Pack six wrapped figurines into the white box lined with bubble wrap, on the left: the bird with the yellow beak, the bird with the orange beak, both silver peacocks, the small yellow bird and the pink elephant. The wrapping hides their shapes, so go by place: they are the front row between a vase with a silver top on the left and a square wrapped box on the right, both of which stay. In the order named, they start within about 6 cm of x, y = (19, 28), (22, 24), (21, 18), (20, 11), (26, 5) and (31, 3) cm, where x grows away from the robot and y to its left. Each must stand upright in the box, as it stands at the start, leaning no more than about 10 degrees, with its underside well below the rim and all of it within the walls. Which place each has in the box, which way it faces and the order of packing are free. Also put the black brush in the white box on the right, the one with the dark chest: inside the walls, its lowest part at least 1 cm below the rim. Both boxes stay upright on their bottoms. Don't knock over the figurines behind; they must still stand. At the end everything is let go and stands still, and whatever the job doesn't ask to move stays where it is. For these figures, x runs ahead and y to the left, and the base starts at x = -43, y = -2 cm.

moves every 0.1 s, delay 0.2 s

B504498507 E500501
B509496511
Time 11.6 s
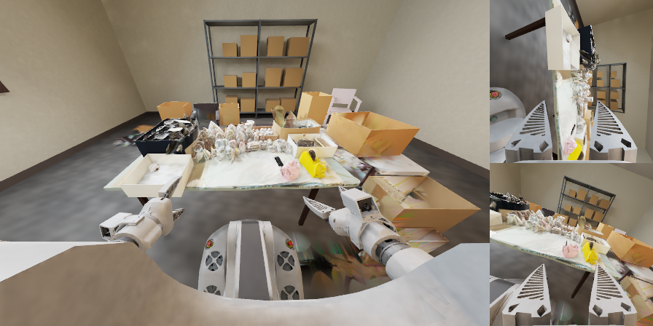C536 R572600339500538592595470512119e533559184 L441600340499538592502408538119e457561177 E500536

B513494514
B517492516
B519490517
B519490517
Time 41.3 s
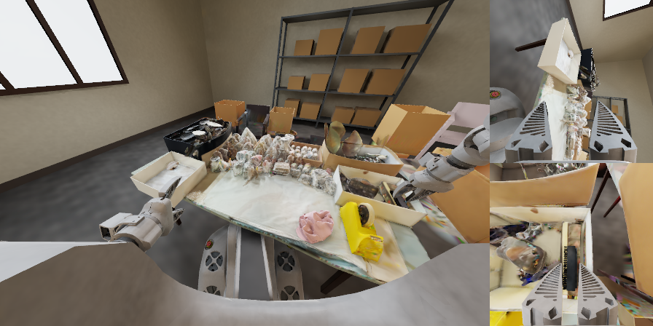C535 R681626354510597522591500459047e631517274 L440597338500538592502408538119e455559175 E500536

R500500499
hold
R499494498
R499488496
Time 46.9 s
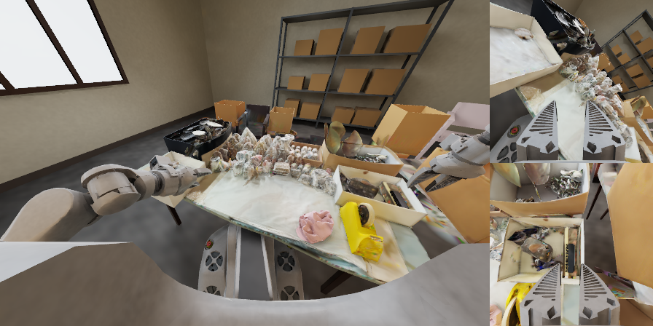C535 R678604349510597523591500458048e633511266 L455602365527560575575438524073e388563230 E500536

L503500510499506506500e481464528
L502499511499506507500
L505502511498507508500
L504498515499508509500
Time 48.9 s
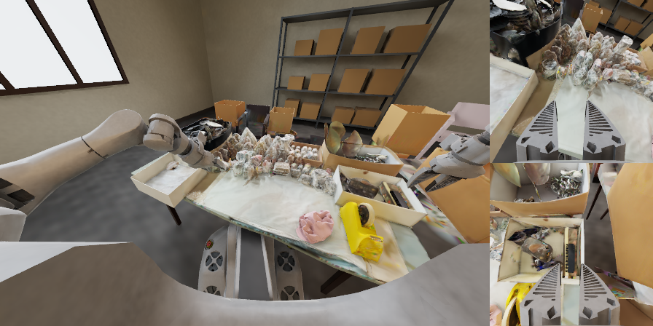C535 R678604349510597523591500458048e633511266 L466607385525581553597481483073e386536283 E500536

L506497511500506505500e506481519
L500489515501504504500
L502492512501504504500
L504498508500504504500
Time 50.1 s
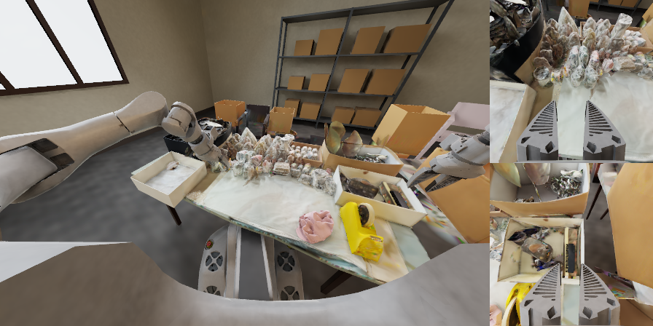C535 R678604349510597523591500458048e633511266 L470608392521587545594494467073e393526299 E500536

L500495509501502502500
L501499506500503503500
L502500504499504503500e508487510
L503500505499504503500e508484510
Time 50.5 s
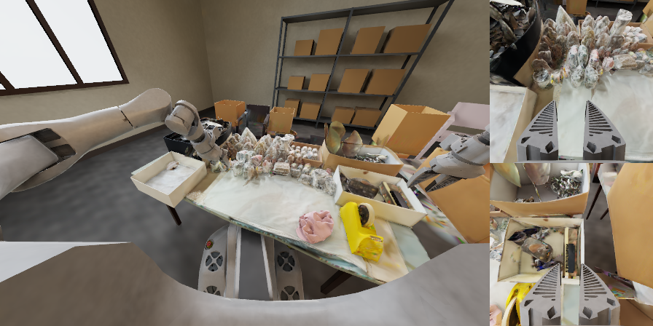C535 R678604349510597523591500458048e633511266 L470607394520587545594497465073e395522302 E500536

L502493508
L501495504
hold
hold
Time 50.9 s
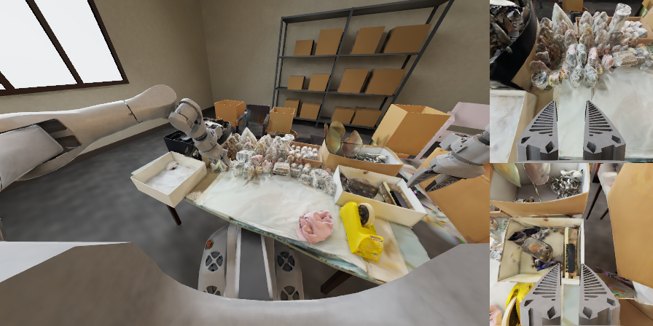C535 R678604349510597523591500458048e633511266 L471607396519588543592499461073e398518305 E500536

hold
L505502502
L511502504499500501500
L514501506
L516500505499500500500e514489513
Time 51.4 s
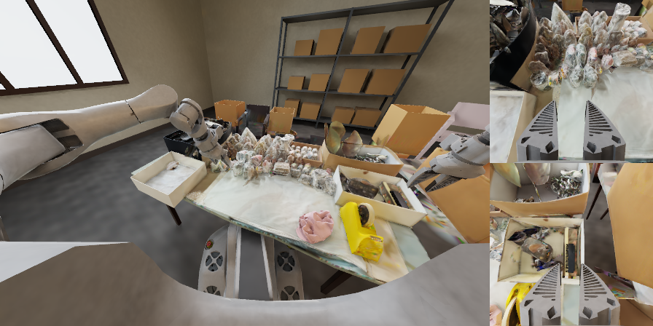C535 R678604349510597523591500458048e633511266 L473608396518589543592500461073e399518306 E500536

L510501503e510486509
L512493508500500499500
L514496507
L517500504498500500500
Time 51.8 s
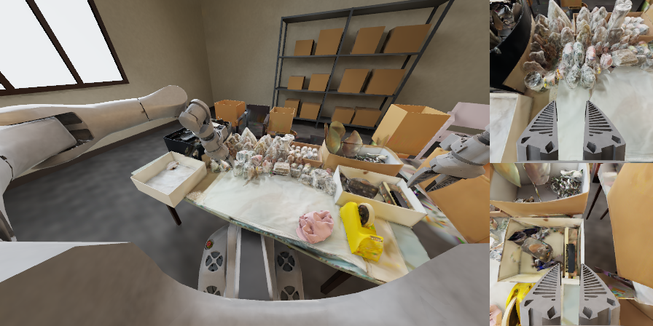C535 R678604349510597523591500458048e633511266 L476609397517589541592500461073e403515310 E500536

L515501504e517491512
L515501505499500501500e517489511
L517496508
L517498506499500500500
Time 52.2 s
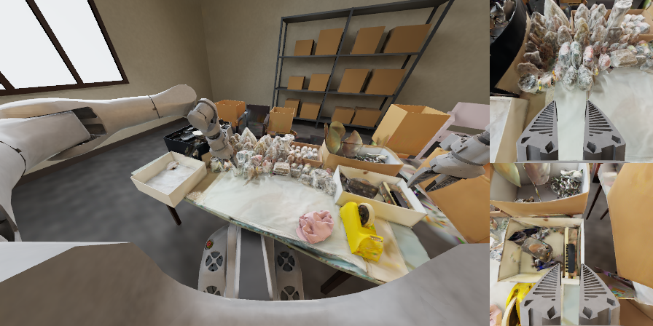C535 R678604349510597523591500458048e633511266 L482610399516591539592501461073e410513315 E500536

L515500504
L514500504
L512502503498500501500e516489507
L511502503e516486507
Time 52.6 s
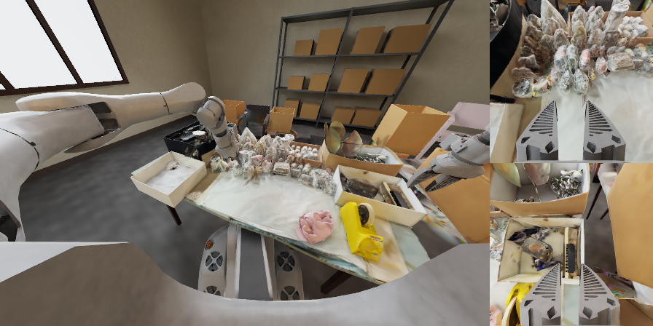C535 R678604349510597523591500458048e633511266 L487610402516591539592500461073e415511318 E500536

L513494507
L511496504
L510500502
L508500501e510492503
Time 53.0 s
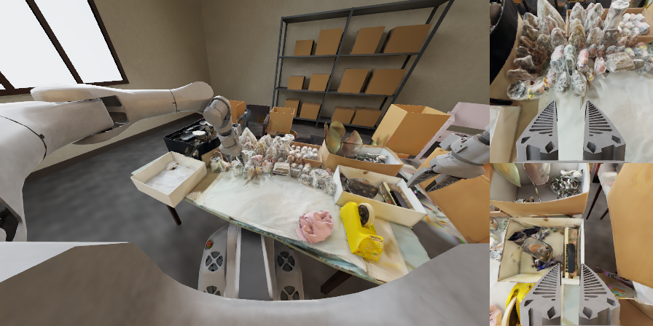C535 R678604349510597523591500458048e633511266 L491610403515592537592501461073e420508320 E500536

L507500501499500500500e511490503
L509495505
L508498502
L507501500
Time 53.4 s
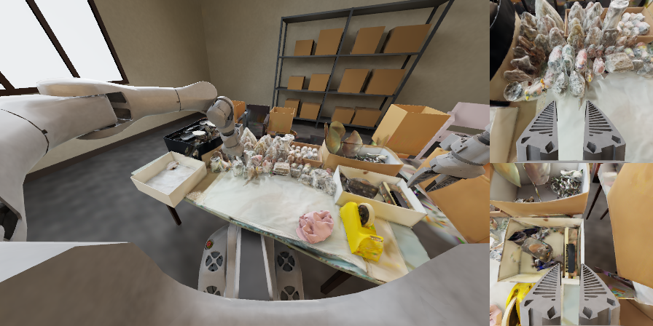C535 R678604349510597523591500458048e633511266 L493611404515592537592501461073e424506321 E500536

L506501500498500499500
L506501500e510493502
L506501500e510492502
L509496503
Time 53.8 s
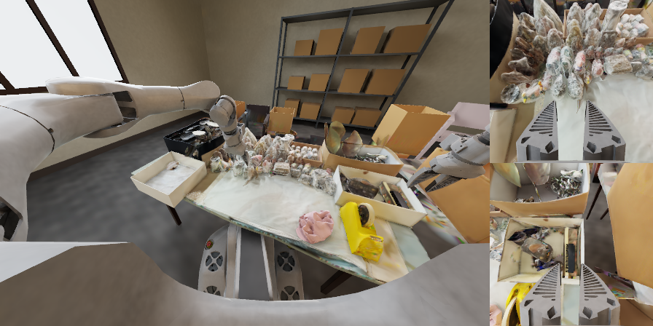C535 R678604349510597523591500458048e633511266 L495611404515592536592500461073e426506322 E500536

L508498502
L507500502499500500500
L507500502
L507500500
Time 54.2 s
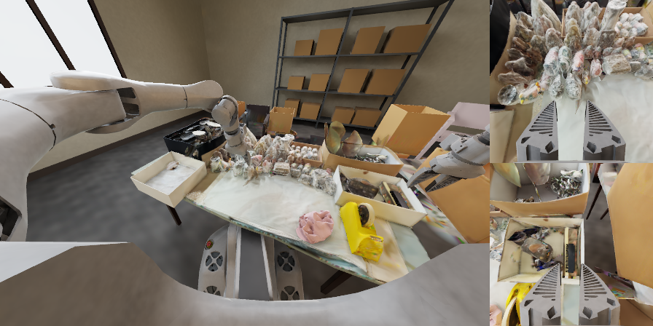C535 R678604349510597523591500458048e633511266 L497611405515592535592500461073e430504323 E500536

L505501498
L503501498
L502501498
L501501498
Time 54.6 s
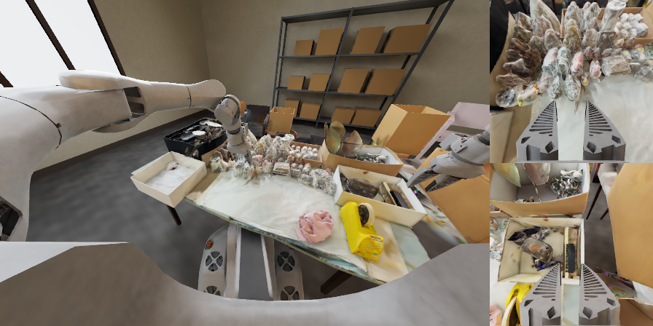C535 R678604349510597523591500458048e633511266 L499611406515592535592500461073e432504323 E500536

L501501498
L501501498
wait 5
L501506502500500500484
L502511504500499500484
L503513506500499500495
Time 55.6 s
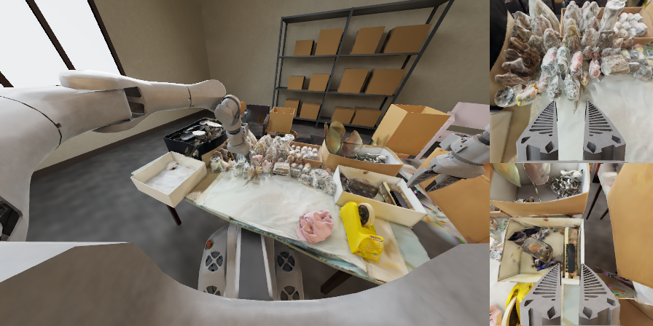C535 R678604349510597523591500458048e633511266 L499612405515593534592500461068e432504323 E500536

L503512506
L503512506
L503512506
L503512506
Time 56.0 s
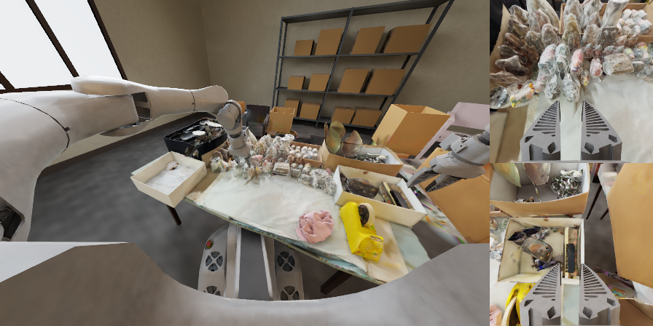C535 R678604349510597523591500458048e633511266 L500617406515593534592499461056e435506324 E500536

L502511506501499501500
L501508504
L500507504
L499507506
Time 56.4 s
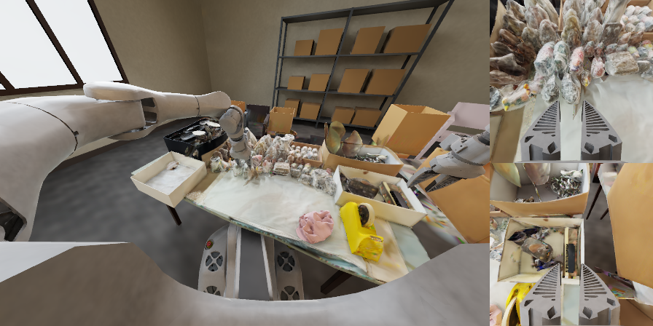C535 R678604349510597523591500458048e633511266 L501621408515593534592499462056e437509325 E500536

L501507505
L502506505
L501505505
L501505504
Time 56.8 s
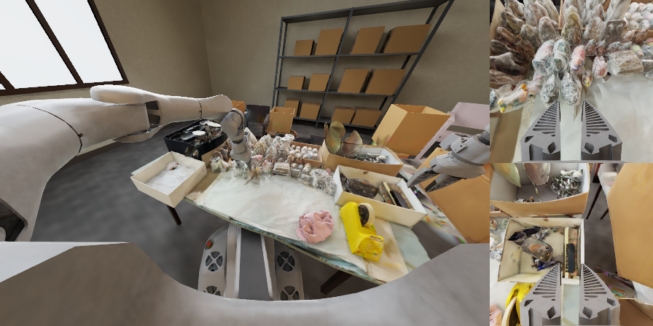C535 R678604349510597523591500458048e633511266 L501624409514593534593500462056e439510325 E500536

L501504504
L501504504
L500504504
L500505504
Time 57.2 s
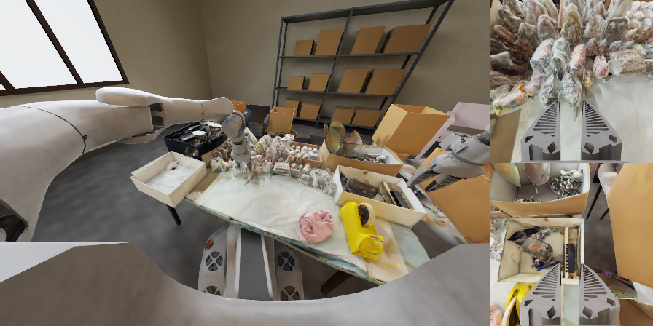C535 R678604349510597523591500458048e633511266 L502626410514593534593500462056e441511326 E500536

L501504504
L501504504
L501504504
L501505504
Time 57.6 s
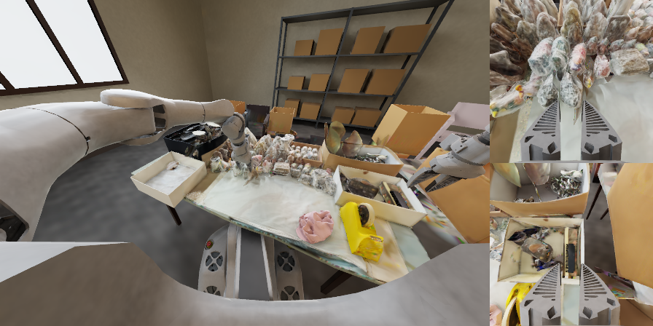C535 R678604349510597523591500458048e633511266 L502628411514593534593500462056e442512326 E500536

L501505504
L500504504
L500502503
L500501503
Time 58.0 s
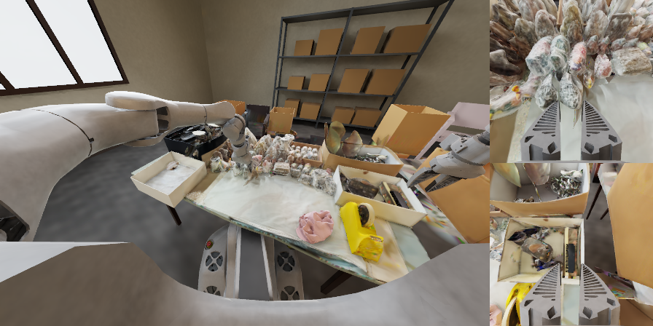C535 R678604349510597523591500458048e633511266 L502630411514593534593500462056e444513326 E500536

L500500503
L499499502
L499499502
L499499502
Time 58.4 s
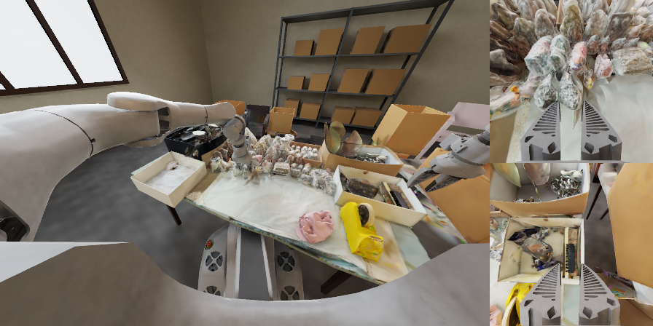C535 R678604349510597523591500458048e633511266 L502630411514593534593500462056e444513326 E500536

L499499502
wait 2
L500500501500500500493
L500500501500500500493
L501500500500500499485
L501500499500500499485
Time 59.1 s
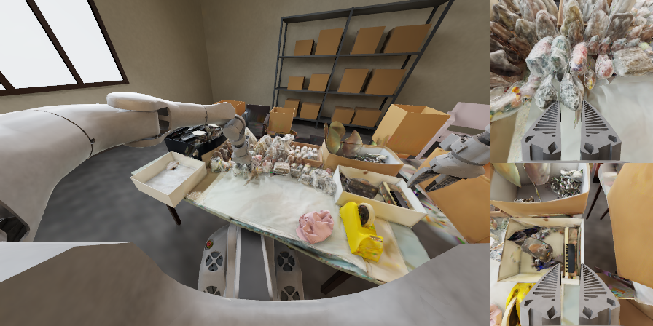C535 R678604349510597523591500458048e633511266 L502630412514593535593501462050e444513326 E500536

L501500500500500500485
L501499500499500500485
L500500499499500500493
L500500499500500500493
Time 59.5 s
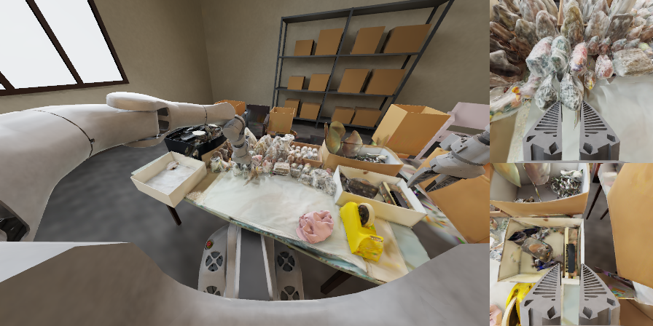C535 R678604349510597523591500458048e633511266 L502630412514593535593500462047e444513326 E500536

L500500499500500500493
L500495499e497498500
L500484494e488492498
L498471486500499499490e476485496
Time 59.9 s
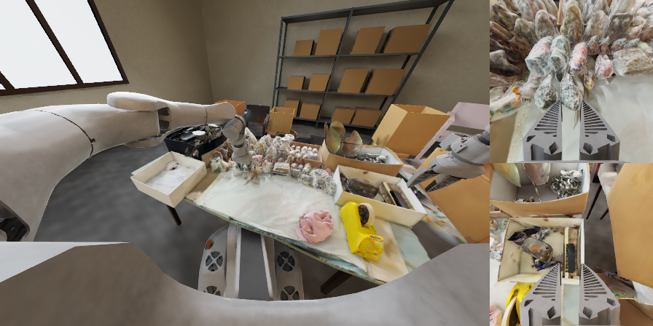C535 R678604349510597523591500458048e633511266 L502630412514593535593500462047e442512326 E500536

L494458481e466478493
L491449478e461475489
L488448473e460475486
L486453472e463478484
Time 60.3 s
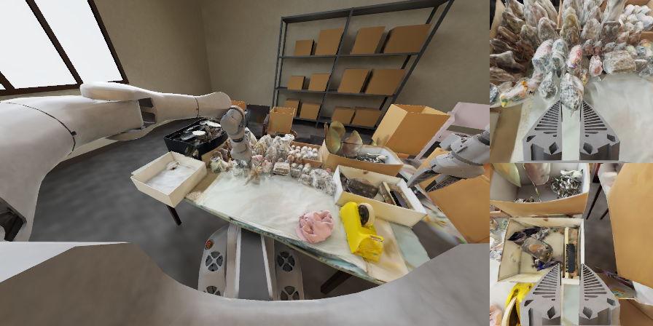C535 R678604349510597523591500458048e633511266 L502618404515593534593499463047e434507324 E500536

L486462476501500501490e471483485
L489475485e482489490
L494489495e492495495
L498496501
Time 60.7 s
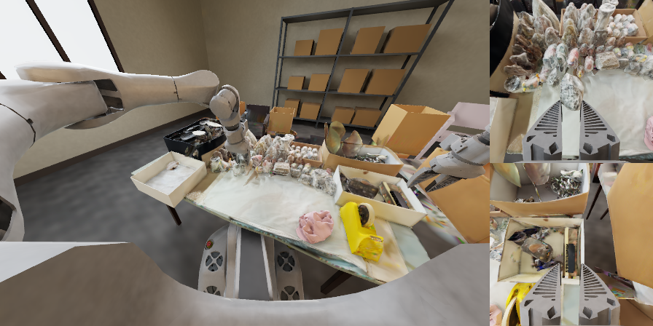C535 R678604349510597523591500458048e633511266 L497602392514593534593500462046e422500319 E500536

L500497501
L500497501
L500498501
L500498501
L500498501
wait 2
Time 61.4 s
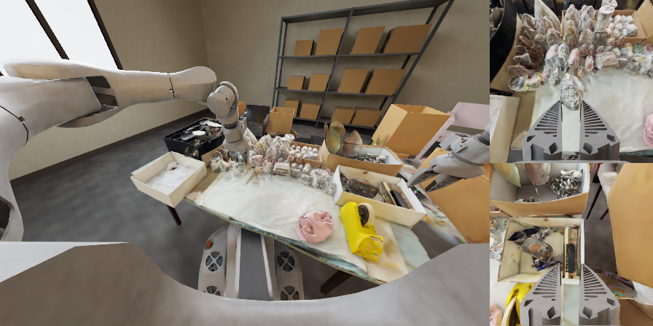C535 R678604349510597523591500458048e633511266 L496600392514593534593500462046e420499318 E500536

L496499503501500499490e496501498
L486497510502501498490e488501495
L471495519503502497490e479503490
L453496521503502497490e471504484
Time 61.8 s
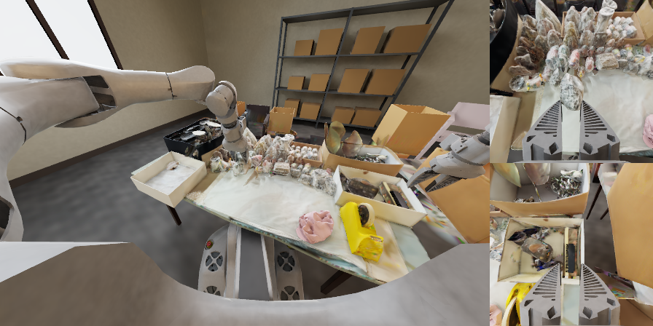C535 R678604349510597523591500458048e633511266 L495599394516592536593499462046e417499316 E500536

L434499519503500498490e464505478
L419502513e462505473
L408505503499498501490e462506470
L401508492497497502490e465506467
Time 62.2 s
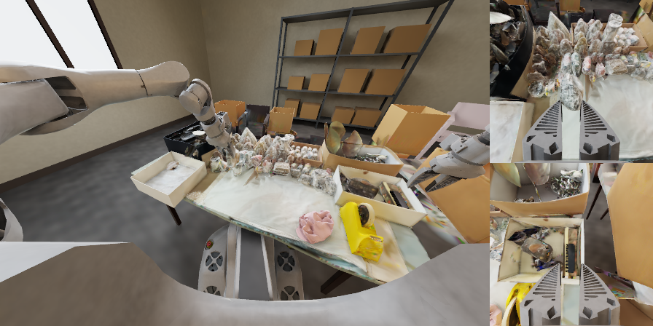C535 R678604349510597523591500458048e633511266 L471596403519589541592498460046e405500309 E500536

L404511482495495503490e469505467
L414511476494494503490e475504470
L433509476495495502490e481503475
L458507482496496501490e488502484
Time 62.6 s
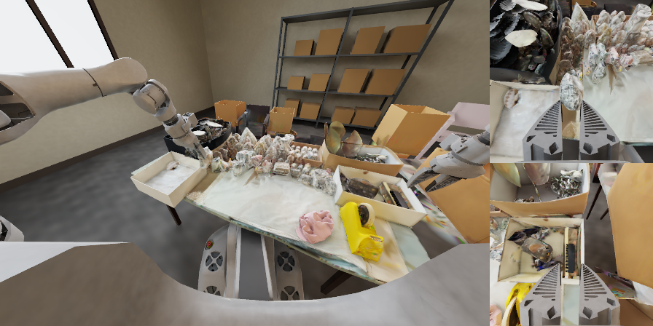C535 R678604349510597523591500458048e633511266 L434598399514591538594500465046e393502298 E500536

L482505490e495501493
L495504495
L498504497
L499503497
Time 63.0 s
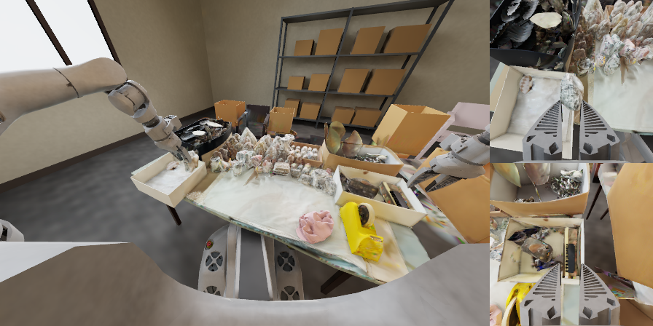C535 R678604349510597523591500458048e633511266 L424599395512592536595500468046e389502293 E500536

L499503497
L499504497
L499503498
L499502499
hold
L498501501e499500499
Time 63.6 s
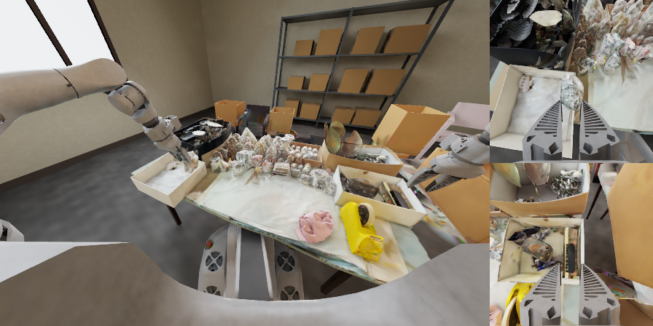C535 R678604349510597523591500458048e633511266 L424600394512593536595500468046e389502293 E500536

L494501504501500499490e499500499
L487500509502498499490e499500498
L480498515503497498490e500499499
L474497519503497498490e500499500
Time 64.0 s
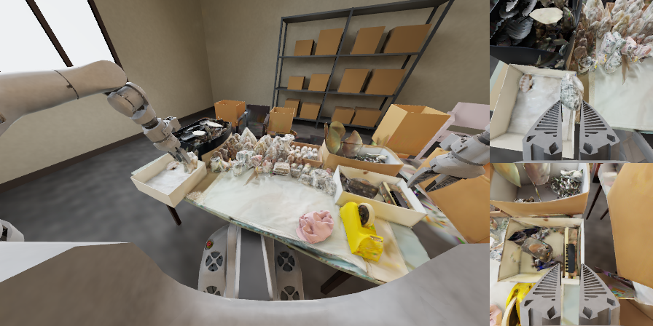C535 R678604349510597523591500458048e633511266 L422601395512593535595500468046e389502293 E500536

L469495520504496498490e500498500
L465496520504497498490e500498499
L460494518504498499490e500498499
L458494513503498499490e500498499
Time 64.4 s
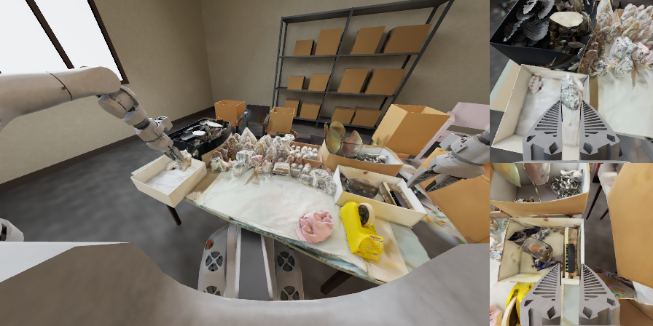C535 R678604349510597523591500458048e633511266 L408601402513591540596499472046e389502292 E500536

L457494508e500498499
L456494503e500498499
L458495498500500501490e500499499
L459495493499501501490e500499499
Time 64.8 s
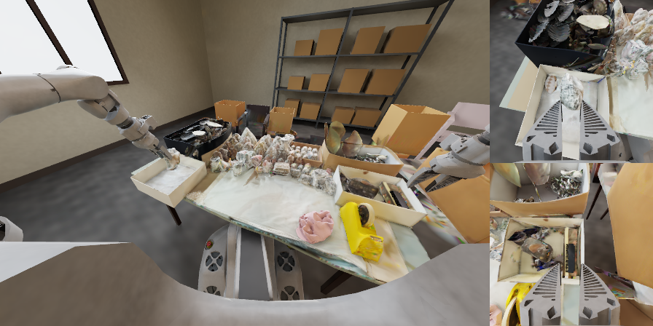C535 R678604349510597523591500458048e633511266 L393601404512590541596499474046e389502292 E500536

L466497490498501500490e500499499
L470497488498501501490e499498499
L476497489498501501490e499498498
L482496492e499498498
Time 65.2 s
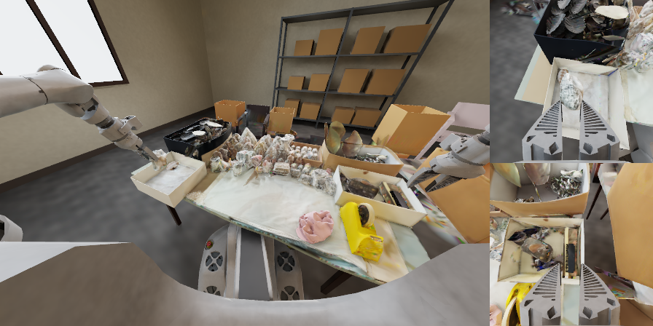C535 R678604349510597523591500458048e633511266 L376601400511592538596500473046e389502292 E500536

L490497496e499499499
L496495500e500499499
L499496502
L500497502
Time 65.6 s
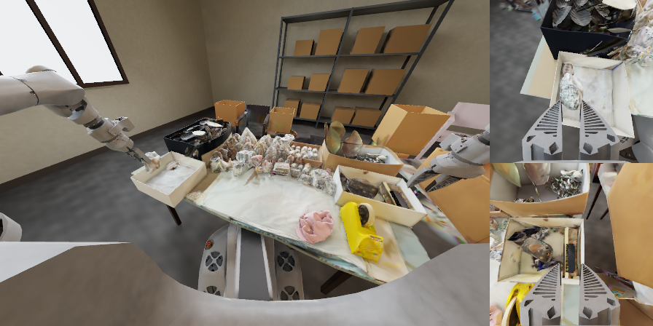C535 R678604349510597523591500458048e633511266 L370601396510593536596500472046e389501291 E500536

L501497502
L501497502
L502498502
L501499502
L501499501
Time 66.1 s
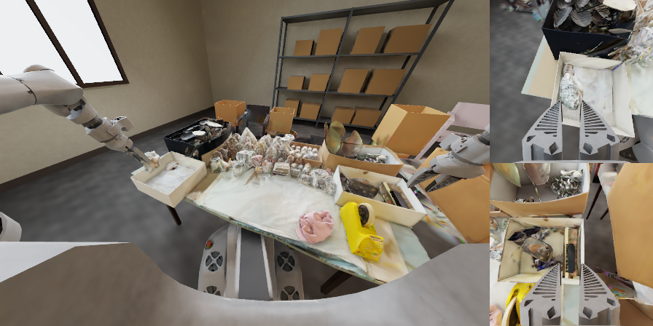C535 R678604349510597523591500458048e633511266 L370600396510593536596500472046e389501291 E500536

hold
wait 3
L500516501499500500490e503506506
L499551502e504520512
L498579500499499501490e504533514
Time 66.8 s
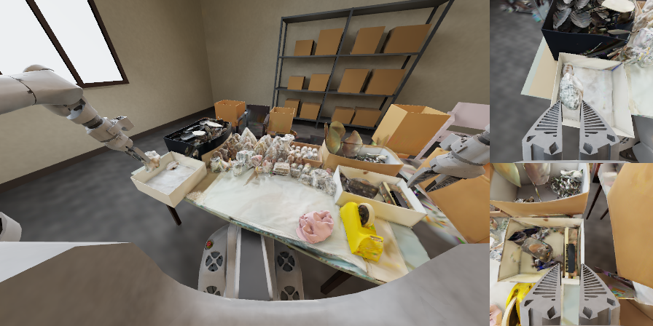C535 R678604349510597523591500458048e633511266 L370601396511592536596500472046e389502292 E500536

L496571495499498501490e503530510
L497538493e501516504
L498511497
L499502501
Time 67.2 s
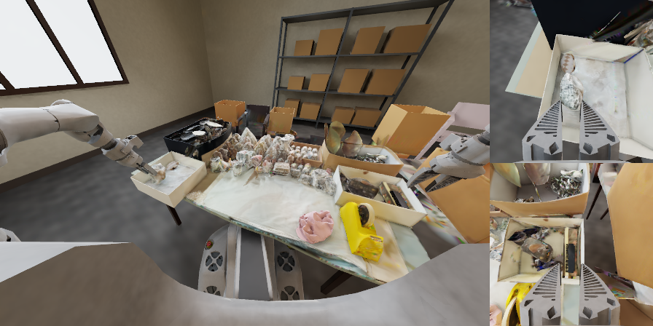C535 R678604349510597523591500458048e633511266 L370624397511593536596499473046e390510295 E500536

hold
hold
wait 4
L499500500500500500514
L499499500500500500514
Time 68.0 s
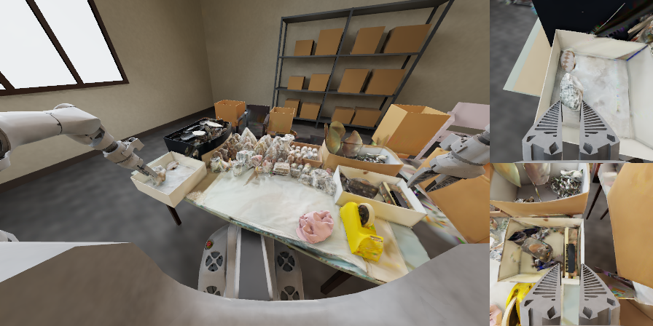C535 R678604349510597523591500458048e633511266 L370626396510593536596500474046e390512296 E500536

L500500499500500500510
hold
hold
hold
